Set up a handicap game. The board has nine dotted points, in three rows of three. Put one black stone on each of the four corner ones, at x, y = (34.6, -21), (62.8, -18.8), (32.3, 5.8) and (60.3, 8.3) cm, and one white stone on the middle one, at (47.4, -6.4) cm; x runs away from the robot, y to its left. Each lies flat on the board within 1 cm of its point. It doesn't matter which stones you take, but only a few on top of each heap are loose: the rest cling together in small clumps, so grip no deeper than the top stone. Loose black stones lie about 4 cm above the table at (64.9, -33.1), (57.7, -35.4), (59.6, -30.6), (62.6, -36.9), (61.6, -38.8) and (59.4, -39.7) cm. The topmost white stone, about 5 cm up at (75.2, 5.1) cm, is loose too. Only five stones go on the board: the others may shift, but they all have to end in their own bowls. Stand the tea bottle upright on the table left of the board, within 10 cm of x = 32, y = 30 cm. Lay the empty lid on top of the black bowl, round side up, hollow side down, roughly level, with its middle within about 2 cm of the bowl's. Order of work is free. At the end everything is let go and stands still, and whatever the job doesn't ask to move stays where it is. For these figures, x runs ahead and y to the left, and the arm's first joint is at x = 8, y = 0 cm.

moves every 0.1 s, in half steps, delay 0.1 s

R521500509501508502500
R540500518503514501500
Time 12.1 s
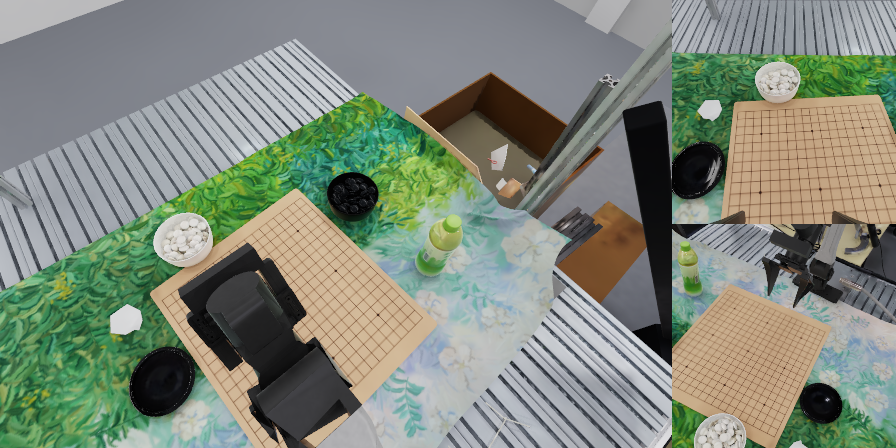C560 R469637293450565558576500565074

R565500528505524502500
R580506532505528502500
R580516528503528501500
R581520530501528502500
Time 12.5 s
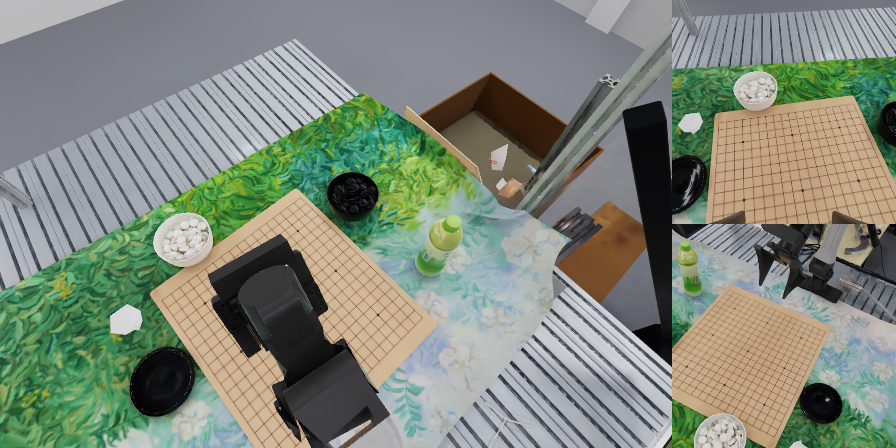C560 R478634298456560566583500555074

R579520530501528502500
R584520531503530501500
R561518523502520499500
R561518523502520499494
